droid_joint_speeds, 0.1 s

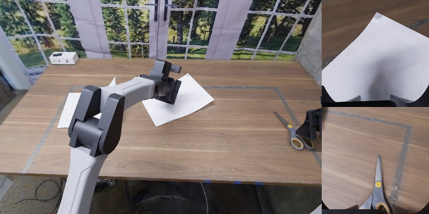R joints -45 116 84 -32 -43 -53, 385 -501 55, 71 27 -65, 33 -94 -3, 61. L joints -24 134 108 -17 0 1, 551 14 45, 67 -30 -68, -40 -91 0, 54. Camera -46 19 629, 69 3 -73, 3 -100 -1

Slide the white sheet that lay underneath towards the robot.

[0.01, -0.01, 0.00, 0.02, 0.02, 0.02, 0.18, 0.00, 0.07, -0.13, 0.22, 0.00, 0.00, 0.26]
